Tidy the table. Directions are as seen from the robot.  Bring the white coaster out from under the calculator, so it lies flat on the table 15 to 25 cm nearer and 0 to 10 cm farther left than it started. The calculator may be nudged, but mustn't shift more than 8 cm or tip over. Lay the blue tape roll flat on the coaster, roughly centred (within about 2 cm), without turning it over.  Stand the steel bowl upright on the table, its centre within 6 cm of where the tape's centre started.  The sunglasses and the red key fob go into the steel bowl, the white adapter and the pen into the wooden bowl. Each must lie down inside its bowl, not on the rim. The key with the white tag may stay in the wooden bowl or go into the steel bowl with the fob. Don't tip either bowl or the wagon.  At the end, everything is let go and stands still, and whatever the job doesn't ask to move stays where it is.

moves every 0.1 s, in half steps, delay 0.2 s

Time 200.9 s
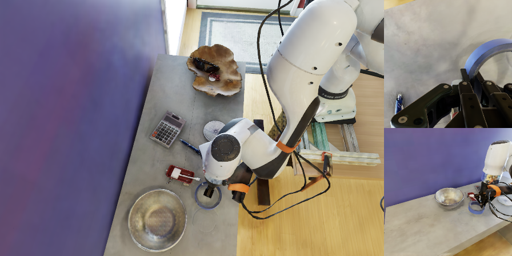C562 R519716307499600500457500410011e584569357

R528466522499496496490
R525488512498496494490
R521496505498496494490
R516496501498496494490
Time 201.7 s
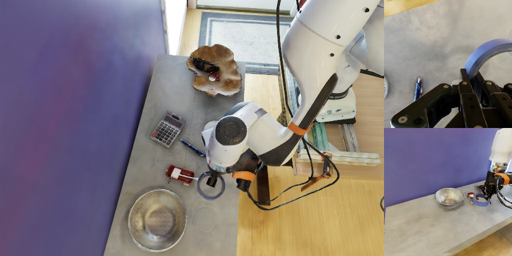C562 R522708311500600501457501410011e590563362

R502496499
hold
hold
hold
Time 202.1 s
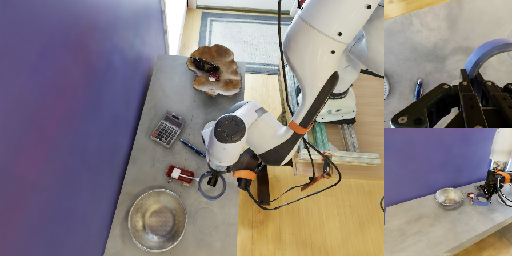C562 R523707311501600500457501410011e591562363

hold
R489502522
R475502544
R460504589
R449504622
R454504650
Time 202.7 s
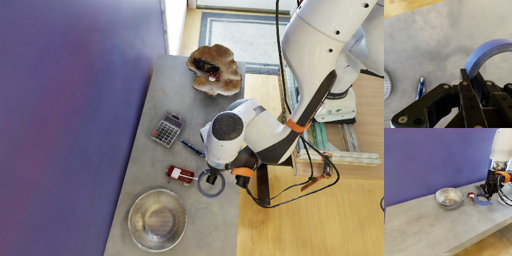C562 R521707316502600500457501410011e590562365

R463502663
R490502663
R511500661497500507490
R542500654497498507490
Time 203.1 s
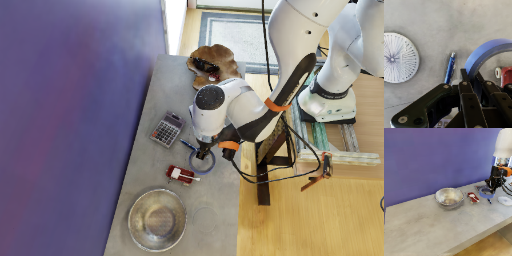C562 R515708340504600501457503410011e589560372

R563500649499498508490
R581520632500498507490
R589540619500500507490
R569570581500500507490
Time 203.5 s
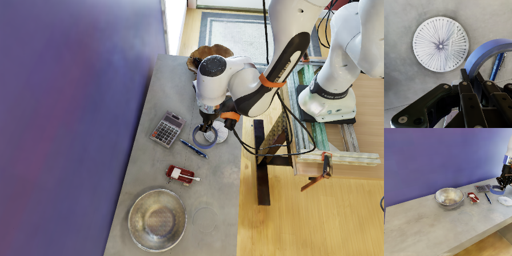C562 R522710364504600501457502410011e592558379

R546592551500498507490
R516586523499498506490
R497576510
R483562504
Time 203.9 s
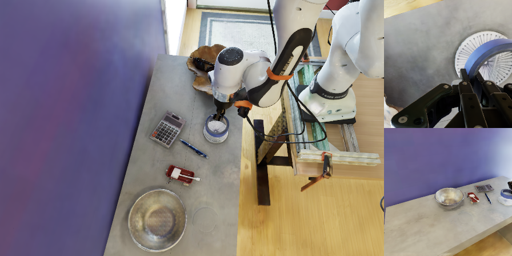C562 R534720375503600501457502410011e591558382

R477550499
R473534497499500506490
R470524496499500506490
R473516497499500506490
